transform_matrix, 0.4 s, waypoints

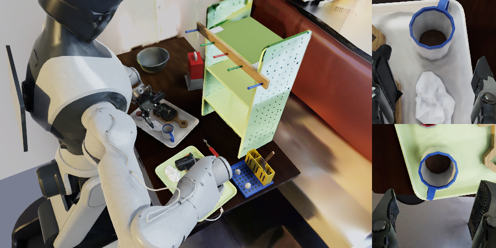R 230 -325 112, 0 29 -96, 100 1 0, 77. L 264 89 71, 26 -77 -58, -95 -33 0, 77. Camera -40 -735 1077, 31 57 -76, 88 -47 0
right matrix: -0.009 1.000 -0.003 0.230 0.958 0.009 0.286 -0.325 0.286 0.000 -0.958 0.112; gripper: 0.077
left matrix: 0.191 -0.945 0.265 0.264 -0.545 -0.326 -0.772 0.089 0.816 0.003 -0.577 0.071; gripper: 0.077

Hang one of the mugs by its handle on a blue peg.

right matrix: 0.010 1.000 0.003 0.231 0.940 -0.010 0.340 -0.336 0.340 -0.001 -0.940 0.099; gripper: 0.078
left matrix: 0.190 -0.946 0.264 0.264 -0.545 -0.325 -0.773 0.089 0.817 0.003 -0.577 0.071; gripper: 0.078
